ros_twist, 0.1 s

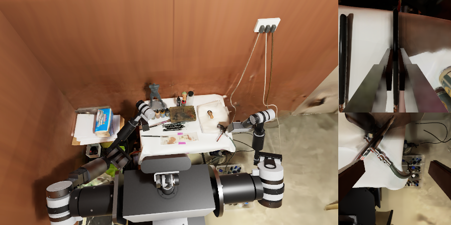R 408 -473 87, 25 3 -97, -2 -100 -4, 74. L 528 124 17, 0 0 -100, 98 19 0, 6. Camera -163 -2 1285, 53 -4 -84, -8 -100 -1

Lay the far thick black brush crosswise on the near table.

right_twist: {linear: {x: 0.000, y: 0.000, z: 0.000}, angular: {x: 0.00, y: 0.00, z: 0.00}}
right_gripper: {position: 0.074}
left_twist: {linear: {x: 0.000, y: 0.000, z: 0.000}, angular: {x: 0.00, y: 0.00, z: 0.00}}
left_gripper: {position: 0.001}
